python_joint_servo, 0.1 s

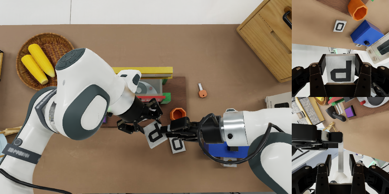R joints 12 -11 3 -128 67 112 9, 451 -46 285, -6 87 -49, -41 -47 -78, 37. L joints -21 14 -7 -91 -36 93 -46, 469 1 251, -41 -47 -78, 50 -83 24, 60. Camera 484 11 870, 13 1 -99, -1 -100 -1
right.servo_j([0.215, -0.190, 0.049, -2.230, 1.176, 1.962, 0.150])
right.gripper.move(0.037)
left.servo_j([-0.365, 0.241, -0.121, -1.593, -0.626, 1.621, -0.799])
left.gripper.move(0.060)

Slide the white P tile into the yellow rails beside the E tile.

right.servo_j([0.240, -0.165, 0.083, -2.239, 1.211, 2.044, 0.122])
left.servo_j([-0.366, 0.238, -0.120, -1.598, -0.625, 1.625, -0.799])
left.gripper.move(0.020)
